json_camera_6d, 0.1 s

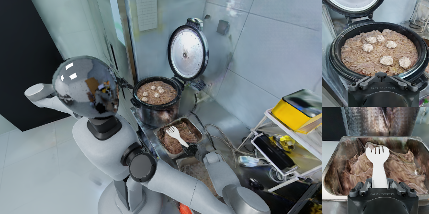R 164 269 1034, -40 -11 91, 87 -37 34, 34. L -210 -145 1107, 78 34 52, 14 72 -68, 0. Camera 1019, 0 -69 -73
{"right": {"position": [0.164, 0.269, 1.034], "rotation": [-0.297, -0.925, -0.238, 0.867, -0.366, 0.338], "gripper": 0.034}, "left": {"position": [-0.210, -0.145, 1.107], "rotation": [0.611, -0.607, -0.509, 0.143, 0.716, -0.683], "gripper": 0.000}}

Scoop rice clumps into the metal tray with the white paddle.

{"right": {"position": [0.162, 0.272, 1.034], "rotation": [-0.297, -0.925, -0.235, 0.867, -0.365, 0.339], "gripper": 0.000}, "left": {"position": [-0.210, -0.145, 1.107], "rotation": [0.610, -0.607, -0.509, 0.143, 0.717, -0.683], "gripper": 0.000}}
